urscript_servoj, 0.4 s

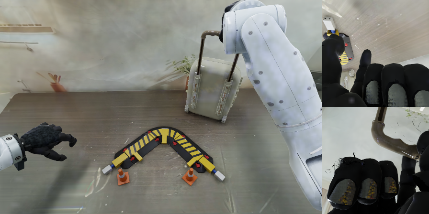R joints -38 -67 61 -98 -87 26 67, 628 -195 420, 46 38 -80, -81 55 -21, 11, tips 17 -152 193, 13 -163 184, 3 -134 103, 12 -132 88, 23 -131 82. L joints 45 -3 -7 -101 27 -13 14, 397 325 131, -14 -36 -92, 98 -16 -9, 36, tips -38 139 188, -33 177 183, -32 128 99, -19 132 92, -5 139 85. Camera 79 -11 700, 67 2 -74, 0 -100 -2
servoj([-0.6663, -1.1759, 1.0621, -1.7074, -1.5140, 0.4581, 1.1656]) # right
rq_move(225) # right
set_thumb([0.017, -0.152, 0.193]) # right
set_index([0.013, -0.163, 0.184]) # right
set_middle([0.003, -0.134, 0.103]) # right
set_ring([0.012, -0.132, 0.088]) # right
set_little([0.023, -0.131, 0.082]) # right
servoj([0.7782, -0.0567, -0.1283, -1.7657, 0.4673, -0.2321, 0.2406]) # left
rq_move(155) # left
set_thumb([-0.038, 0.139, 0.188]) # left
set_index([-0.033, 0.177, 0.183]) # left
set_middle([-0.032, 0.128, 0.099]) # left
set_ring([-0.019, 0.132, 0.092]) # left
set_little([-0.005, 0.139, 0.085]) # left

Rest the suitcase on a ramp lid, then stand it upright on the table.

servoj([-0.6019, -1.1838, 1.0640, -1.6967, -1.5114, 0.4370, 1.2194]) # right
rq_move(252) # right
rq_move(148) # left
set_index([-0.032, 0.177, 0.183]) # left
